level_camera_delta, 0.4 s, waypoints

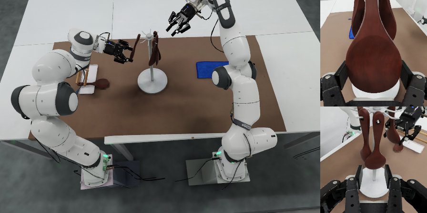R 40 789 833, -70 46 -55, -63 -2 78, 42. L -178 893 760, 90 44 -5, -7 3 -100, 76. Camera 1156, -2 90 43, 100 2 0

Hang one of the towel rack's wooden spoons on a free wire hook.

R500500500500500500499 L509505501500500500460
